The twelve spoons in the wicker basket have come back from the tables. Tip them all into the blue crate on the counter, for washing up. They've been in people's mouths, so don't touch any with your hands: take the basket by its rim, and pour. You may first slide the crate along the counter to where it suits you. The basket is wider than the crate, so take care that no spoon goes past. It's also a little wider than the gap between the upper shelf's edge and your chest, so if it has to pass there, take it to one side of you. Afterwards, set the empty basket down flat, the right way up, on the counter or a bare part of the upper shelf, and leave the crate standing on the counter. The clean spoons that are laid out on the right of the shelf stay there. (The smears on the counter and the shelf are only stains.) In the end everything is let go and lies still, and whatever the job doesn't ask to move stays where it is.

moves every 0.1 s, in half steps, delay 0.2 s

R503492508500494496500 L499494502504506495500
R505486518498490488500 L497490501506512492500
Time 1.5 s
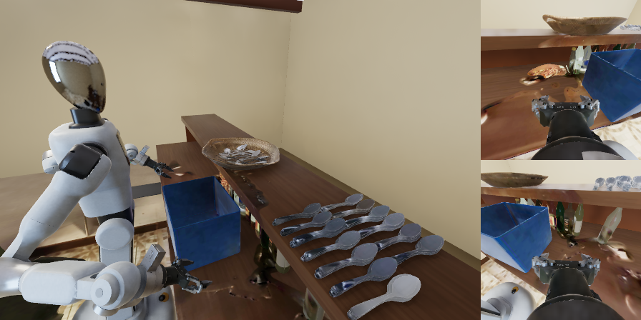C522 R471660382556559558571503429103e341628352 L392659563581558511515498401102e256610506

R514468539498478475491 L492484508512522483493e482466521
R517454557497470466491 L493472512520532474493e485470529
R523438578495464456483 L493468517527536468487
R527428593494460449488e535510489 L499458517534538462490
R530424602490464448483e541512492 L515450520539532460484
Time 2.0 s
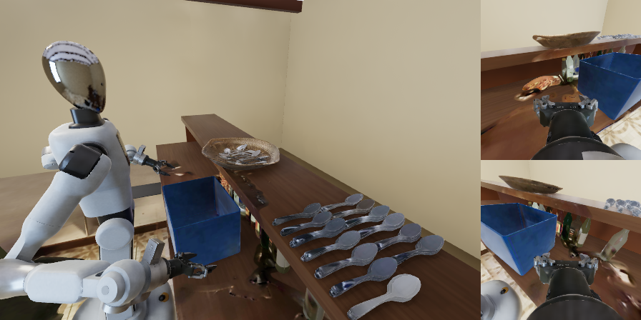C522 R474651393556546569582481446092e345630352 L393650563592538496490512401093e255608510

R529428604488468447488 L526448520544526458489
R527426610486472448483 L544442515550518461483
R530428607483476449488 L556442516555508465488
R530428611480476450483 L571432513561500470481
R532432612478478451488 L577434514563492475487
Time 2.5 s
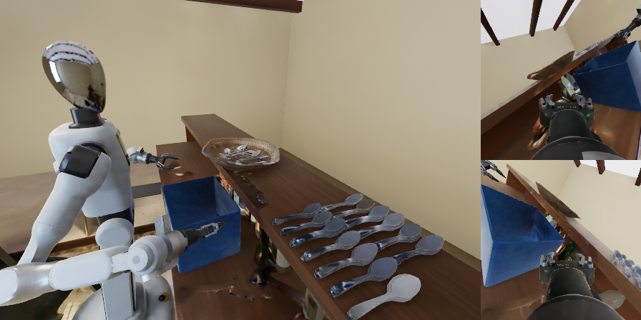C522 R482633419553530579574437474067e358634351 L402635567598509484482559422069e264620514

R533434615475480452483 L583426510564490484482
R535438615472480453488 L584428512564486493488
R537440616468480453492 L583428519566488503491
R541444616465480454500 L583432521565488511500e547526573
R546448616464478458500 L578432525566492520500e540500620
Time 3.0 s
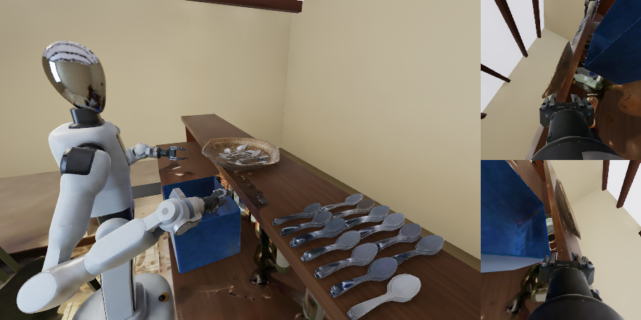C522 R493619446552529580542409505046e383634350 L423622573600508499492595469046e280636519

R549454613461476459500 L575438524562498527500
R558462608457474459500 L567440536559504534500
R562466608454472460500 L560448541554510541500
R562470594458474466500 L547456549544512539500
R556476583464474471500 L535468550534514537500
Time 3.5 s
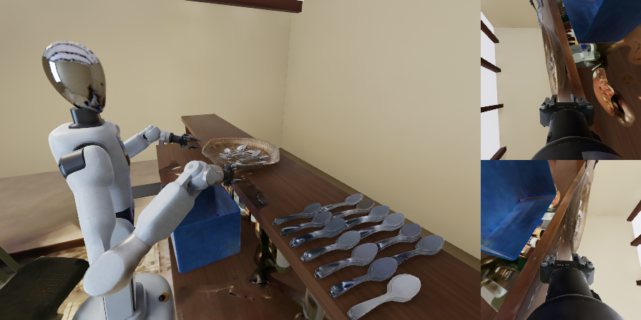C522 R506609474548541578501411546046e420625355 L441608582594533510465591524045e292629552

R541484557476482481500 L522482540523510527500e526388596
R528490536485490489500 L511488531514506517500e513418556
R514496517493496497500 L503500512504504511500
R506498507 L501498507
hold
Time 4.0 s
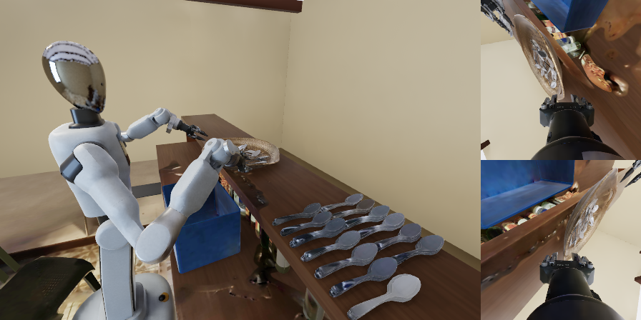C522 R515606487543550575481424561046e440618368 L446602590586550510451576543045e300607578

Re501494494
Re501494494
hold
hold
hold
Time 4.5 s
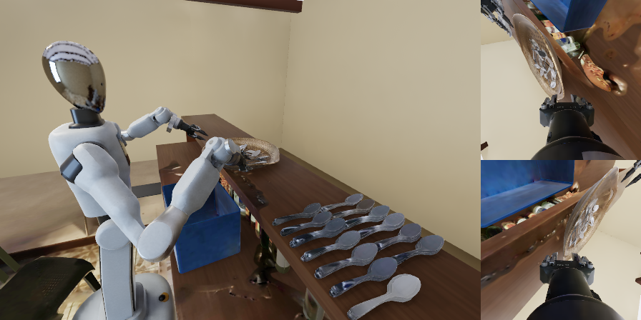C522 R515606488543550575481424562046e441617369 L446603590586551510450575543045e300605579

R505502504501500498500 L506504501501498498500
R509506510502502496500 L512508498
R516516522502504494500 L524516495501496498500
R520524535502504494500 L536520498
R523532543501502498493 L542526499502498501493
R526534546500500500493e514504532 L545528506502498501493
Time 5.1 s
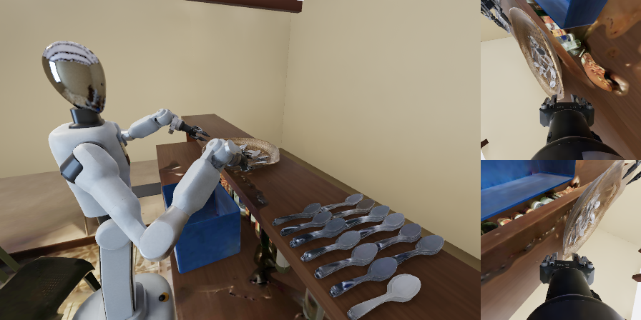C522 R519607491548546575479424561046e441618372 L451606590586550512450576542045e302603581

R524526541500500500491e515498526 L539524506500498500492
R521522531500500500494 L532520507500498500495
R512514523500500500495 L522512505
R507510514 L514508504
R503502508500500500465 L508504501498500499465
